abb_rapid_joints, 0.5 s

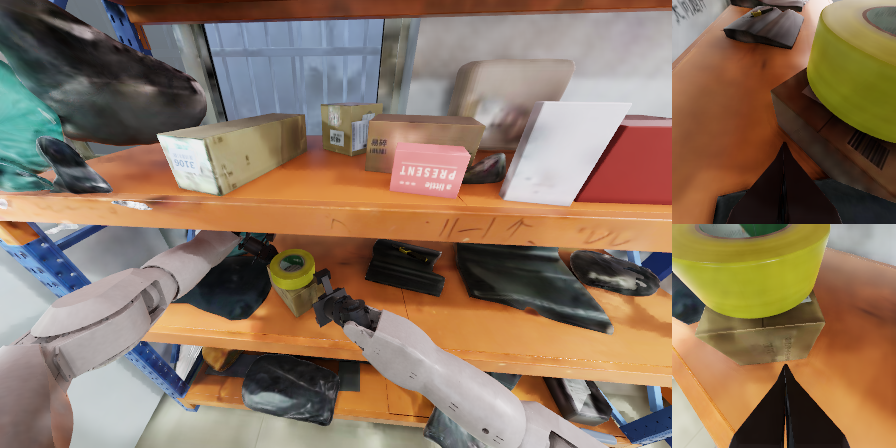R joints -29 -23 55 109 -61 -45 -39, 569 104 57, 68 44 -59, 54 -84 -1, 0. L joints 72 37 -86 -38 48 -15 83, 748 260 55, -7 -80 -59, -100 8 1, 0. Torso joints -431. Base. Camera 150 60 617, 83 -1 -55, -1 -100 0
T_ROB_R: MoveAbsJ [-29.1,-23.2,54.6,108.6,-60.8,-45.4,-39.0], vmax, fine, tool0;
T_ROB_R: g_MoveTo 0.0;
T_ROB_L: MoveAbsJ [71.6,37.2,-85.6,-38.3,48.5,-14.7,83.4], vmax, fine, tool0;
T_ROB_L: g_MoveTo 0.0;
Set_torso [-431.3];
Set_base [0.0,0.0,0.0];

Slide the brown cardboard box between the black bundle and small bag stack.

T_ROB_R: MoveAbsJ [-33.0,-23.1,58.2,106.2,-64.2,-42.9,-39.9], vmax, fine, tool0;
T_ROB_L: MoveAbsJ [71.6,40.1,-85.6,-45.4,48.0,-12.4,79.8], vmax, fine, tool0;
